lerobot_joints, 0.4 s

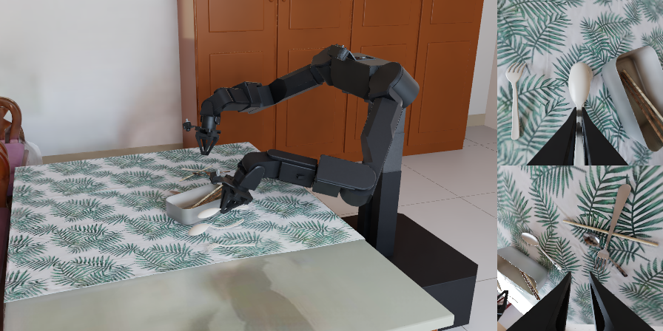R joints -53 40 51 -92 -103 -80 51, 499 -258 103, 23 23 -95, -64 -70 -33, 27. L joints 42 -29 -41 82 56 33 -64, 576 206 77, 51 -20 -84, 0 -97 23, 8. Camera 1042 1681 782, -33 -88 -34, -94 35 0
{"right_j1.pos": -53.5, "right_j2.pos": 40.1, "right_j3.pos": 51.4, "right_j4.pos": -92.1, "right_j5.pos": -103.1, "right_j6.pos": -79.6, "right_j7.pos": 50.9, "right_grip.pos": 27, "left_j1.pos": 42.0, "left_j2.pos": -28.6, "left_j3.pos": -41.0, "left_j4.pos": 82.3, "left_j5.pos": 55.5, "left_j6.pos": 32.9, "left_j7.pos": -63.6, "left_grip.pos": 8}

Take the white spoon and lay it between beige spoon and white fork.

{"right_j1.pos": -64.3, "right_j2.pos": 38.2, "right_j3.pos": 68.4, "right_j4.pos": -81.0, "right_j5.pos": -99.0, "right_j6.pos": -86.5, "right_j7.pos": 53.7, "right_grip.pos": 27, "left_j1.pos": 45.7, "left_j2.pos": -29.8, "left_j3.pos": -49.0, "left_j4.pos": 75.2, "left_j5.pos": 47.3, "left_j6.pos": 31.1, "left_j7.pos": -63.0, "left_grip.pos": 0}
